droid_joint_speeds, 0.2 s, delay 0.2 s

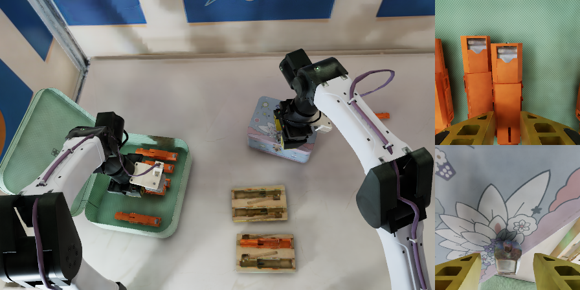R joints 25 137 131 -78 -15 101, 426 -62 93, -3 29 -96, -97 -25 -4, 39. L joints 5 101 66 -57 11 103, 302 300 46, -1 -18 -98, -99 13 -1, 18. Camera 11 7 856, 45 11 -89, 5 -99 -10

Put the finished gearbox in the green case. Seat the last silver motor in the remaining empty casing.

[0.00, 0.00, 0.00, 0.00, 0.00, 0.00, 0.61, 0.00, 0.00, 0.01, 0.00, 0.00, 0.00, 0.95]
